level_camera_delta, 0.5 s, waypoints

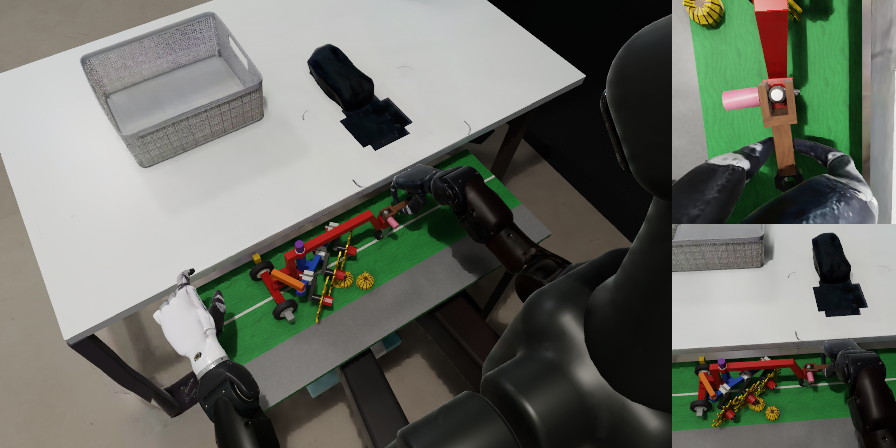R 140 926 644, -20 98 -8, -47 -2 88, 13, tips 0 92 166, -1 128 182, -14 93 121, -32 100 124, -51 106 119. L -233 810 402, 3 52 85, -67 -62 41, 51, tips -4 89 165, -5 159 169, 12 111 112, 28 109 113, 48 110 110. Camera 882, 0 84 55, 100 0 0

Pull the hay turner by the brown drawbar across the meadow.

R663499602501500499487t500500500i500500500 L500500500500500500505t500500500i500500500m500500500r500500500l500500500
